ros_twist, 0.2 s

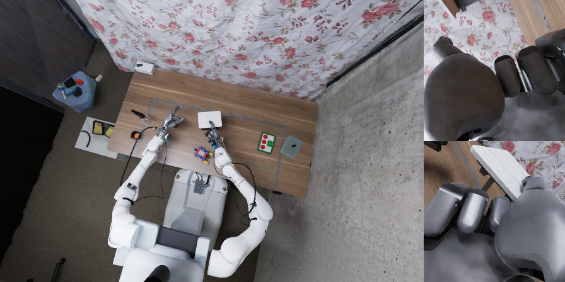R 647 16 186, 72 65 22, -14 -17 98, 27, tips -26 -152 234, -25 -187 233, 0 -139 141, 17 -145 132, 34 -150 121. L 661 201 156, 43 -90 10, 84 36 -40, 97, tips -55 117 234, -58 232 229, -8 139 139, 10 147 132, 30 150 125. Camera 310 -83 1305, 19 5 -98, 25 -97 0

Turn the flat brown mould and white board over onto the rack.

right_twist: {linear: {x: 0.004, y: 0.001, z: 0.002}, angular: {x: 0.00, y: 0.00, z: 0.00}}
right_gripper: {position: 0.000}
right_thumb: {thumb_x: 0.005, thumb_y: -0.013, thumb_z: -0.005}
right_index: {index_x: 0.004, index_y: 0.014, index_z: -0.004}
right_middle: {middle_x: 0.000, middle_y: 0.000, middle_z: 0.000}
right_ring: {ring_x: 0.000, ring_y: 0.000, ring_z: 0.000}
right_little: {little_x: 0.000, little_y: 0.000, little_z: 0.000}
left_twist: {linear: {x: 0.000, y: 0.000, z: 0.000}, angular: {x: 0.00, y: 0.00, z: 0.00}}
left_gripper: {position: 0.097}
left_thumb: {thumb_x: 0.000, thumb_y: 0.000, thumb_z: 0.000}
left_index: {index_x: 0.000, index_y: 0.000, index_z: 0.000}
left_middle: {middle_x: 0.000, middle_y: 0.000, middle_z: 0.000}
left_ring: {ring_x: 0.000, ring_y: 0.000, ring_z: 0.000}
left_little: {little_x: 0.000, little_y: 0.000, little_z: 0.000}
